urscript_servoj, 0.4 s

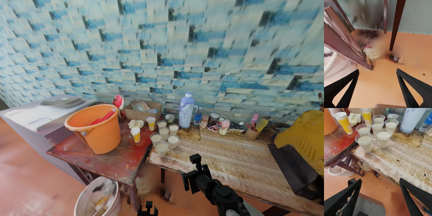R joints 5 -35 30 144 -67 -55 -59, 401 -84 148, 75 24 -62, 31 -95 0, 89. L joints -26 5 -14 -85 2 8 -18, 376 162 -301, 79 10 -61, 1 -99 -14, 90. Torso joints -392. Base. Camera 148 60 657, 88 0 -48, 0 -100 0
servoj([0.0798, -0.6077, 0.5276, 2.5158, -1.1639, -0.9519, -1.0345]) # right
rq_move(3) # right
servoj([-0.4505, 0.0789, -0.2371, -1.4915, 0.0285, 0.1379, -0.3167]) # left
rq_move(1) # left
set_torso([-0.392])
set_base([0.000, 0.000, 0.0000])

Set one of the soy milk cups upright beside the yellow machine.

set_base([0.017, 0.002, 0.0146])
